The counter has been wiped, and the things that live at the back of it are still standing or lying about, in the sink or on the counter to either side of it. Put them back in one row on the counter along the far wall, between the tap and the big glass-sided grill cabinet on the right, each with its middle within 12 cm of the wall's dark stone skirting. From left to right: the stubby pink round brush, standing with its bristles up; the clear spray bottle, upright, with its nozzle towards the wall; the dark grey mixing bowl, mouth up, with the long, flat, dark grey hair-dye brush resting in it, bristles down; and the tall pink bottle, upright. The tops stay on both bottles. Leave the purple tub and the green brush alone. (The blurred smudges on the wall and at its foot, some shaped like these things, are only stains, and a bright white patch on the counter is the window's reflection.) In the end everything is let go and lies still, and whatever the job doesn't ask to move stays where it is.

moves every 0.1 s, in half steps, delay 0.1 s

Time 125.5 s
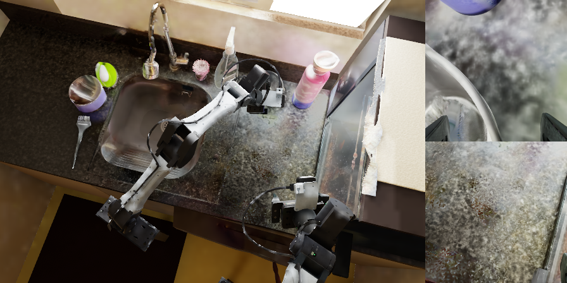C571 R551723284493571570599500510097 L549774379558578525494535406061

L450348484515496485500
L430380482511492487500
L420418483507490487500
L418454484503488489500
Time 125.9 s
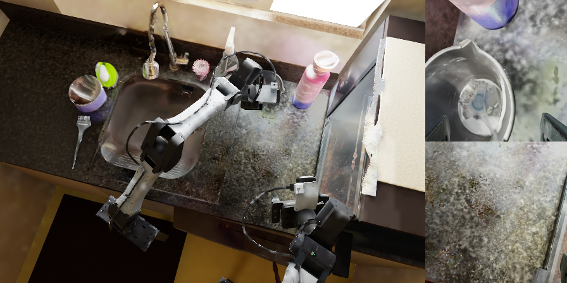C571 R551723284493571570599500510097 L540754375562573530497540408061

L444478490501490493500
L446486489501488493500
L442486487500486491500
L423490477498484492500
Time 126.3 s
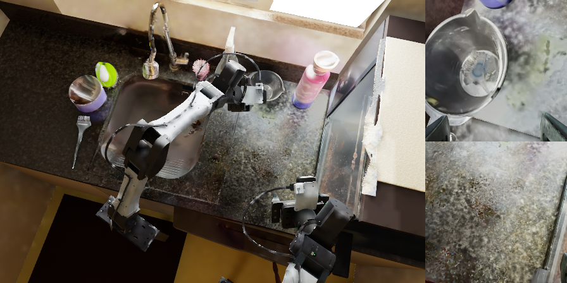C571 R551723284493571570599500510097 L529753372561573532503539408061

L442478491501486490500
L442474494503484489500
L440482490500484488500
L424494478497482490500
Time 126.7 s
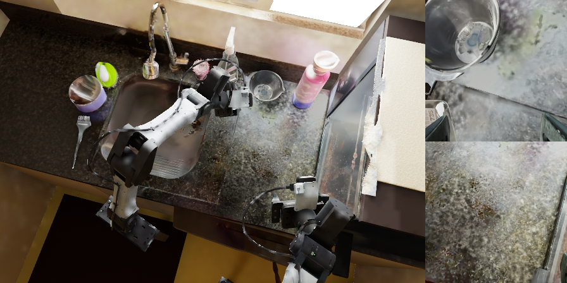C571 R551723284493571570599500510097 L518753369560572535510537408061

L440490488498486492500
L440486488500484491500
L438488484500484491500
L422498475498480492500
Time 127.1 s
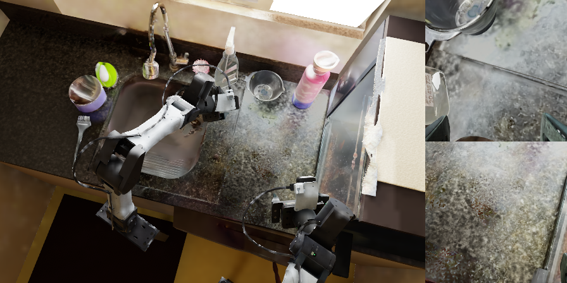C571 R551723284493571570599500510097 L507754366558572538518535408061

L439494486499484494500
L440492488501484493496
L437496485498482492500
L420504476496478493500
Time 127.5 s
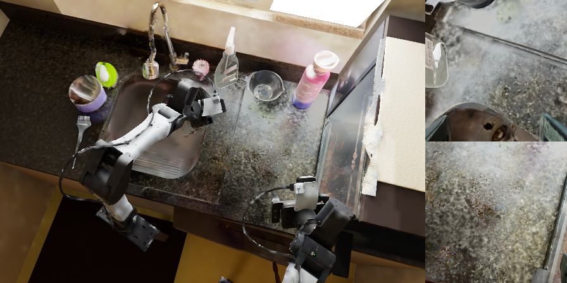C571 R551723284493571570599500510097 L497755363557571542525533409060

L438498484496482493500
L441496485499482494500
L436500483498482492500
L419508474496478493500
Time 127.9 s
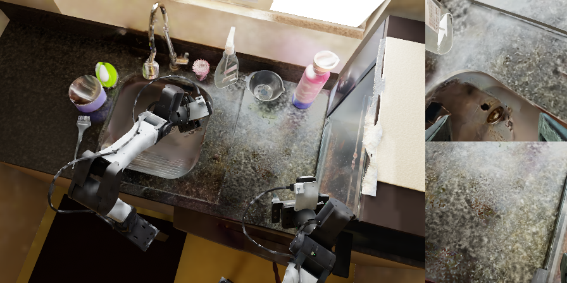C571 R551723284493571570599500510097 L485756359554571546536530412058

L436504481497482495500
L442500482497482495500
L437504478496480493500
L418510472494476494500
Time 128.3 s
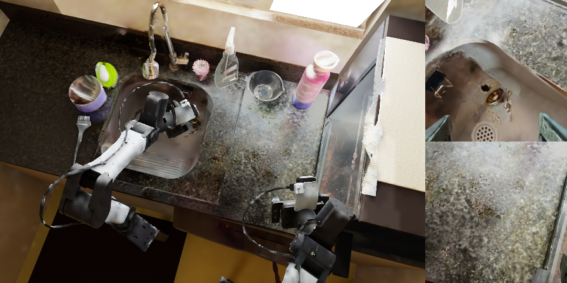C571 R551723284493571570599500510097 L475757356551571550544529415058

L435508479494480494500
L440506479494482494500
L435512474492480493500
L419518465490476494500
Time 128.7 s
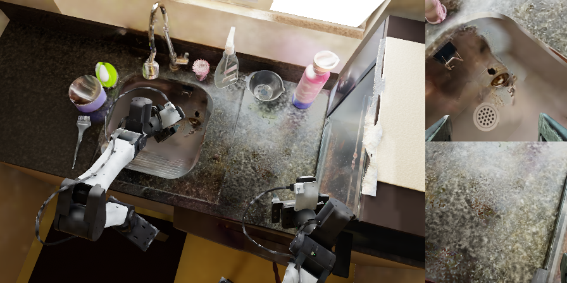C571 R551723284493571570599500510097 L462757353546570555555526421058

L438514471491480496500
L441514469490482494494
L436518467488480495494
L418522461487476493500
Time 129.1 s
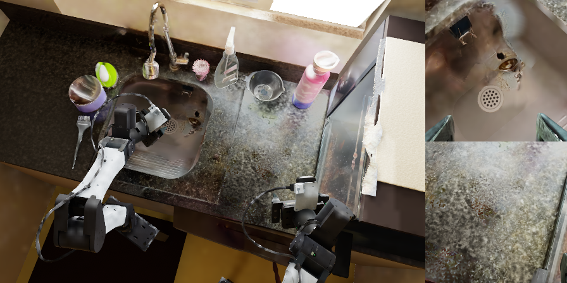C571 R551723284493571570599499510097 L450758351541569560565524428054

L441520464488482495500
L445518464487486493500
L440518463487486493500
L425520460487482493500
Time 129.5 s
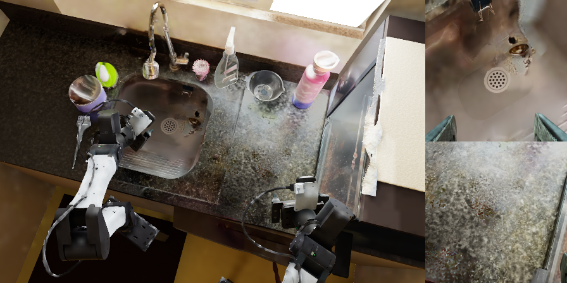C571 R551723284493571570599499510097 L439758348535570562575519436052

L445518462490486494500
L452518460490488494494
L447520459489486492494
L430520457489480492500
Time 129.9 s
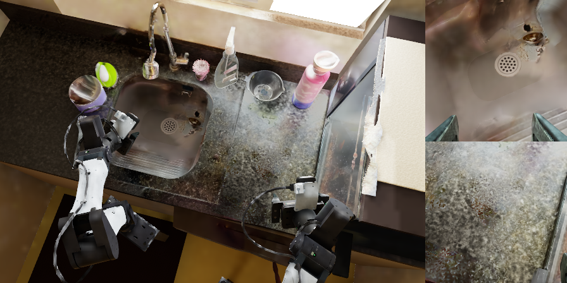C571 R551723284493571570599499510097 L427759344529570565583516446048

L450518464490486494500
L456518463490488494500
L451518461489486492500
L434518459489480492500
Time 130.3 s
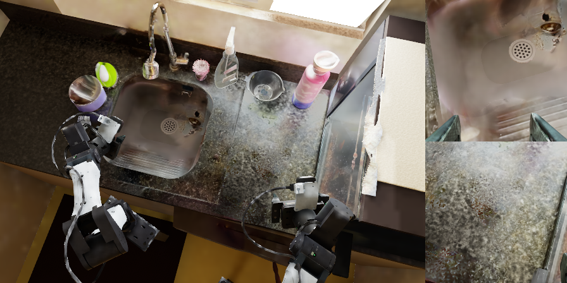C571 R551723284493571570599499510097 L415760340522572566589513456047

L452516467490486494500
L454512471492488493500
L446506473493488492500
L428504469494482494500
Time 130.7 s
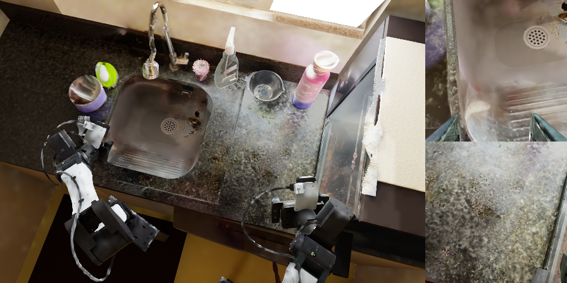C571 R551723284493571570599499510097 L404762335516574566594509468047

L448502476495488496500
L453504478494490494494
L448504476493490492494
L433506471493486492500
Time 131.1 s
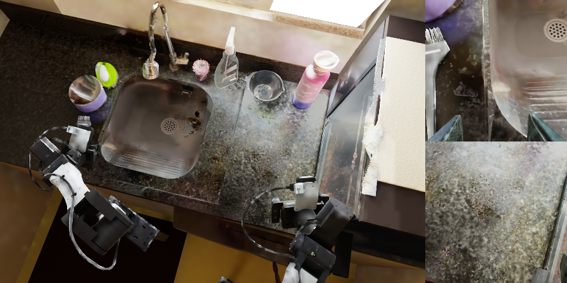C571 R551723284493571570599499510097 L393763331509575566597507478043

L450504475496490493500
L463504479496494493500
L471504484498496492500
L472504486498496492500
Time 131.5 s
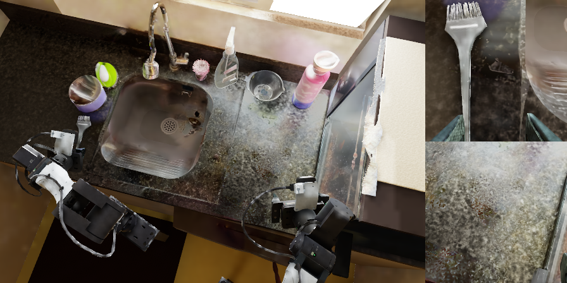C571 R551723284493571570599499510097 L382764328505576565599505487041

L476504486498498492500
L484502488499500494500
L488500491499500494500
L493502492499500494500
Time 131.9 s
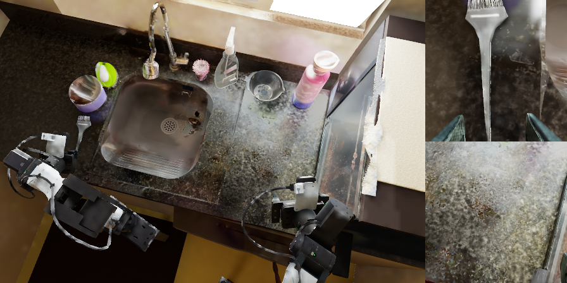C571 R551723284493571570599499510097 L376764326503576564599504491041

L493502492498500492500
L493502492498500492500
L493502492498500492500
L499502494499500494500
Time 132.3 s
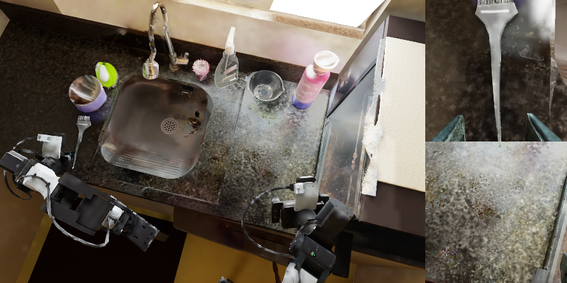C571 R551723284493571570599499510097 L374764325502577564600504492041

L504502495499502494500
L507502496501502493500
L508502498501502493500
L508502498500502491500
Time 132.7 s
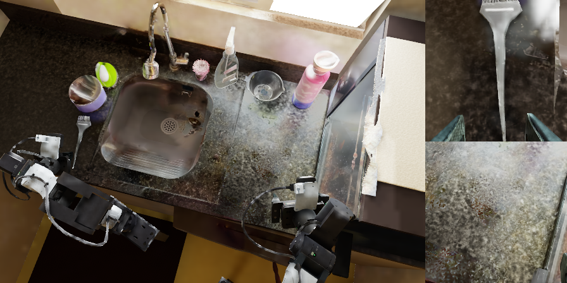C571 R551723284493571570599499510097 L373764324502577564600504493041

L509502500499502494500
L508502498499502494500
L506500499
L504500500
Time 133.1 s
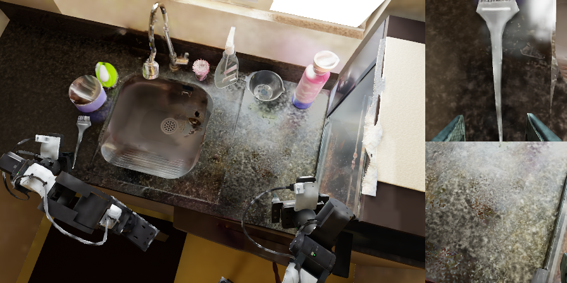C571 R551723284493571570599499510097 L373765324504577564600501492041

hold
hold
hold
hold
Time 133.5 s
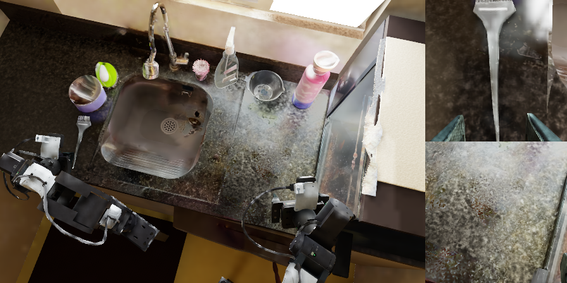C571 R551723284493571570599499510097 L374765324505577564600500492041

L501518513
L504534528
L505552541
L509562545
L503554535
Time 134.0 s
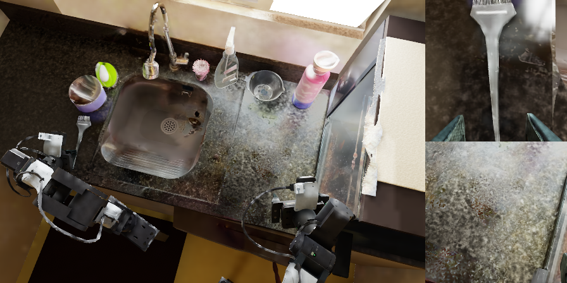C571 R551723284493571570599499510097 L375769328507576564599499490041

L494544531499494503500
L491536525498492505500
L494534522498494505500
L498534517496494505500
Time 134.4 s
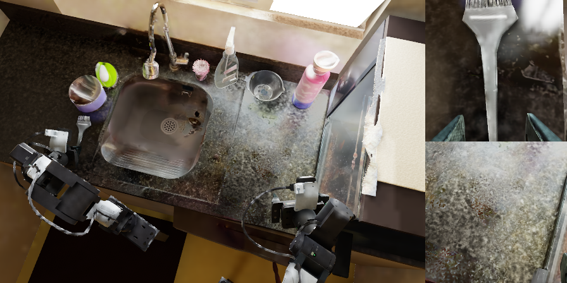C571 R551723284493571570599499510097 L375775334508575565599499490041

L496530514496494505500
L498526508495494503500
L498526505495494503500
L500526504495494503500
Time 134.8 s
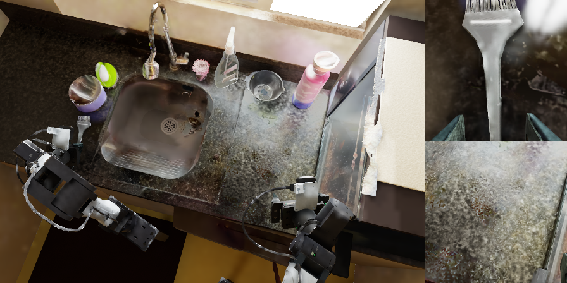C571 R551723284493571570599499510097 L375777337507575566599500490041

L503528505495494503500
L503528505494494501500
L503522501494494501500
L501518497497494502500
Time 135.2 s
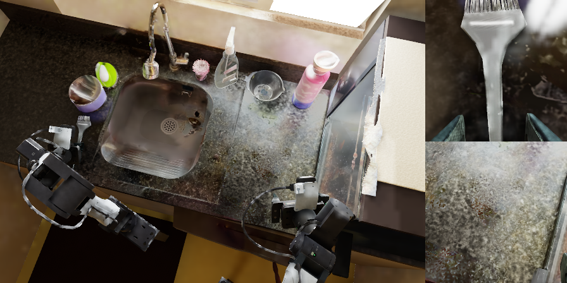C571 R551723284493571570599499510097 L375779338507575565600500490041

L500514496497494502500
L502514495495496503500
L502514495494496501500
L503514494494496501500
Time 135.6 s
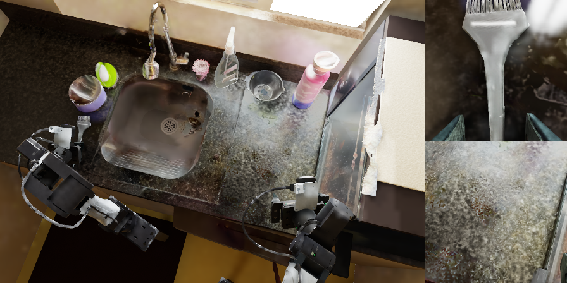C571 R551723284493571570599499510097 L375780338506575566600500491041

L503512494
L503510496
L499504498
hold
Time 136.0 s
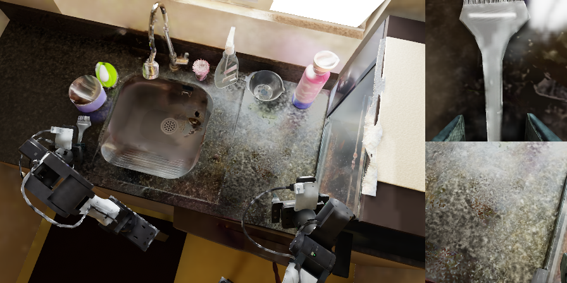C571 R551723284493571570599499510097 L375781338505576564600500492041

hold
hold
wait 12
L502502499500500500460
L501502497500500500460
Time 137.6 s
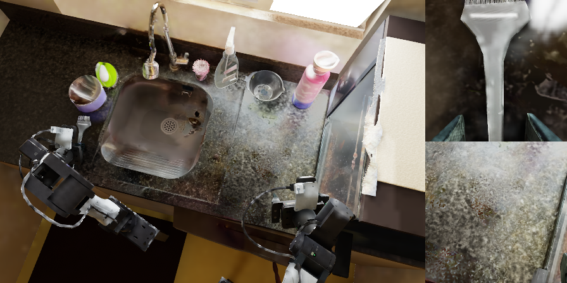C571 R551723284493571570599499510097 L375781338505576564600500492030

L501502497499500498481
L503502496499500498485
L503502498499500498485
L502502499499500498485
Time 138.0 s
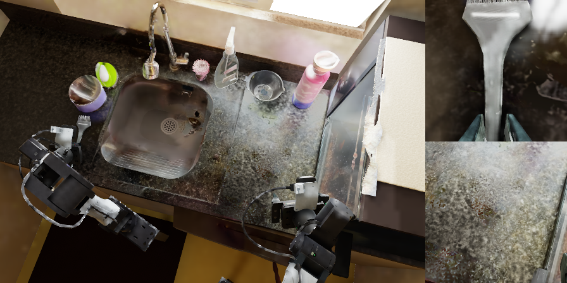C571 R551723284493571570599499510097 L375781338504576564600501492016

L503492498
L503482498
L503458498
L502432499
L497434504
L490444510506500503490
L489460513507502505490
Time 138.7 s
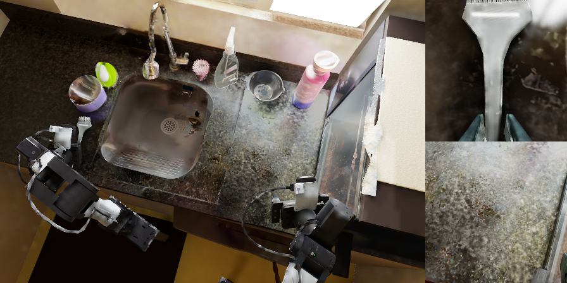C571 R551723284493571570599499510097 L376778336506579561600498493016

L489466513507502505490
L485464518511502508490
L481462520512502509490
L484464520512502509490
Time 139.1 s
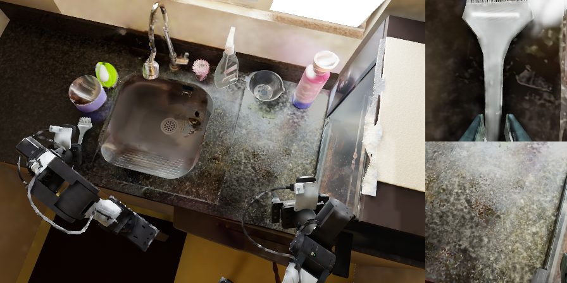C571 R551723284493571570599499510097 L377777335507580560600496493016

L489472518510502506490
L497484511506502503490
L499494507
L500496504
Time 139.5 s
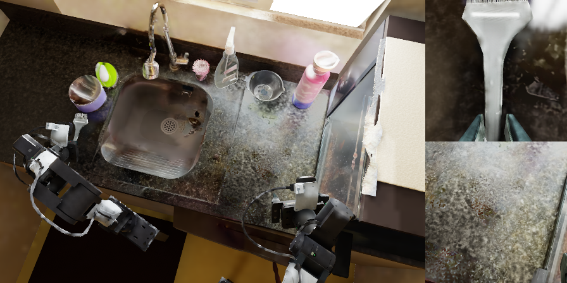C571 R551723284493571570599499510097 L375773337504578563600500493016

L500498504
hold
hold
hold
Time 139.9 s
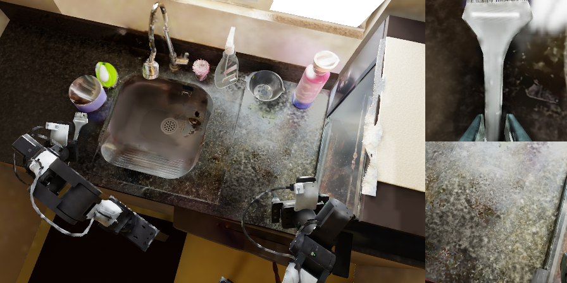C571 R551723284493571570599500510097 L375773338505577564600500493016

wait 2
L521496504501506502490
L541492512500512504490
L565486518501520506490
L583488518499524507490
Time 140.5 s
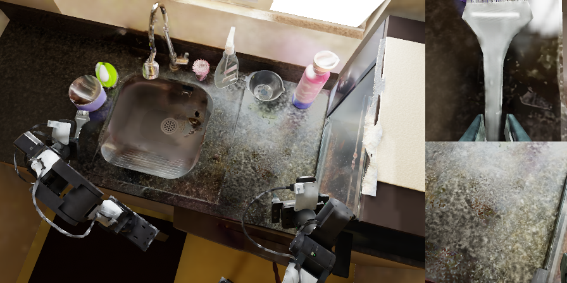C571 R551723284493571570599500510097 L378771340506576565599503488016

L588492515498526508490
L562504504494516506490
L559504503494516506490
L563508502492518507490
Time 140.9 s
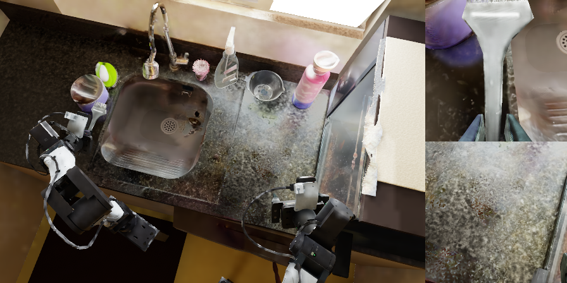C571 R551723284493571570599500510097 L390766345512574567596508474016

L578506504491522509490
L559508499492516507490
L555508499492516507490
L557510500491518508490
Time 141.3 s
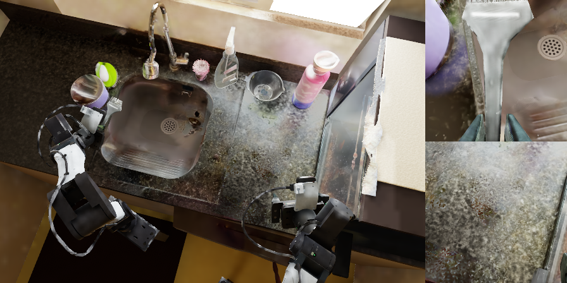C571 R551723284493571570599500510097 L401763349518573566591513461016

L573506503492522511490
L580498508495526512490
L573494512498524513490
L570494514498524513490
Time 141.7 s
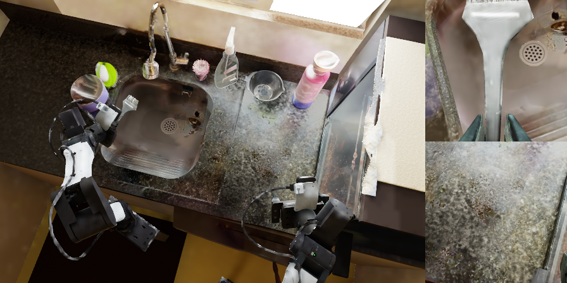C571 R551723284493571570599500510097 L414761352526573563584516447016

L568490519501524513490
L566484523503522514490
L567484525503522514490
L539494517502512512490
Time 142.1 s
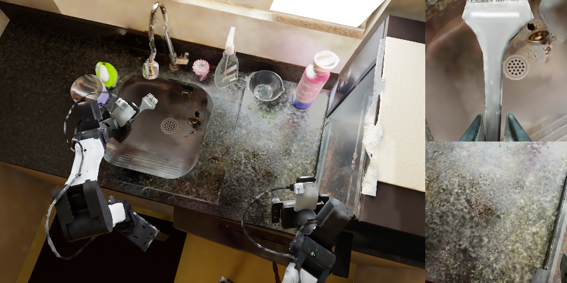C571 R551723284493571570599500510097 L428758355534573560572520434016

L539496520502512512490
L545498523502514512490
L561492532505520513490
L547496526504514511490
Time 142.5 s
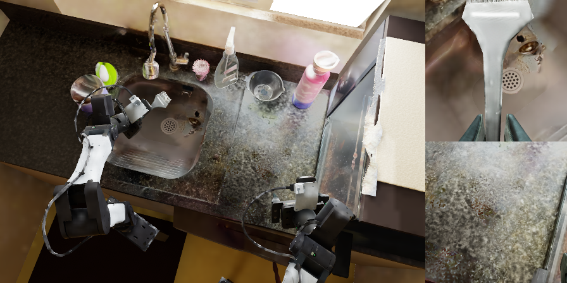C571 R551723284493571570599500510097 L438756358538572558563525427016

L543498528504512511490
L547498531504512511490
L562494537507516512490
L546496529506512510490
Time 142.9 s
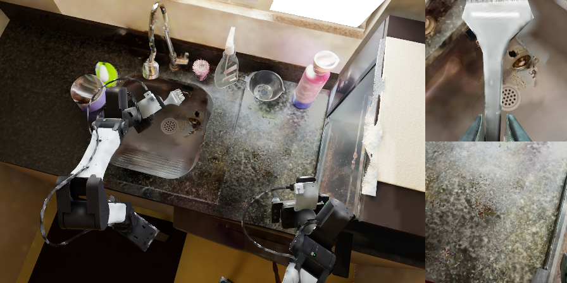C571 R551723284493571570599500510097 L447754361542572555555528421016

L544498530509510511490
L549500534510512513490
L565498542510514513490
L549500534509510511490
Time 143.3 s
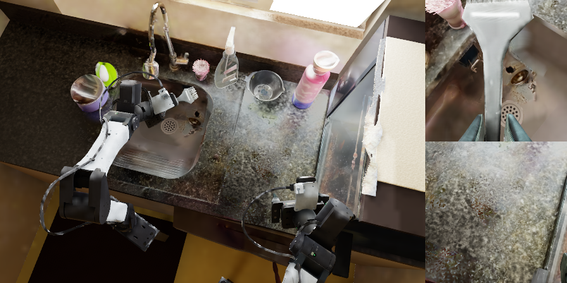C571 R551723284493571570599500510097 L460752365547571552544533416016

L546502536510510513490
L549506539511512515490
L563508547512516518490
L549510534509512516490
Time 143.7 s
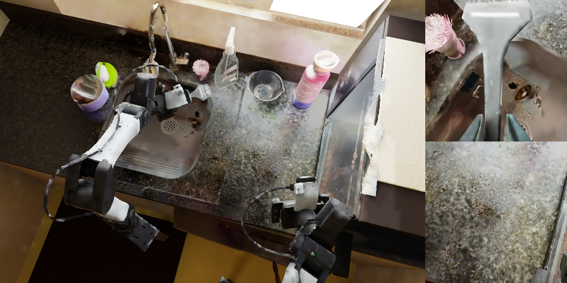C571 R551723284493571570599500510097 L470750369550570551534538414016

L547508535510510517490
L549504539512512521490
L562502545513514523490
L546512529509510520490
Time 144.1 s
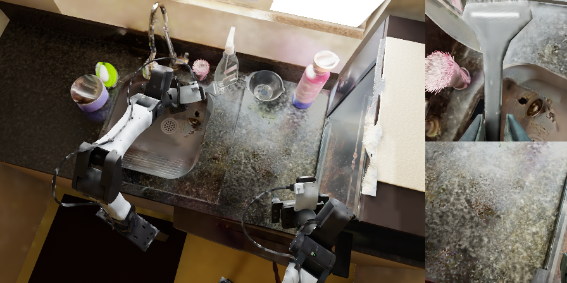C571 R551723284493571570599500510097 L479749373552570550525544413016

L541516525506510522490
L543516528507510526490
L561508539510514526490
L546516525506510524490
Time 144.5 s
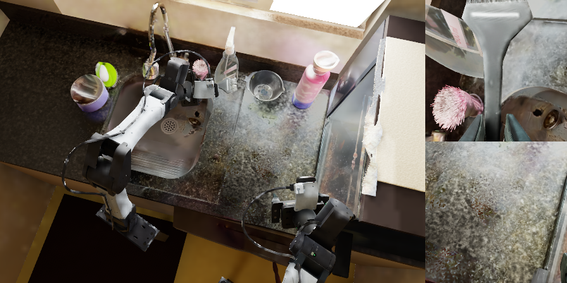C571 R551723284493571570599500510097 L492746379552570549511552415016

L542518522506510524490
L541520525507508528490
L557514537509512529490
L544520526507508526490
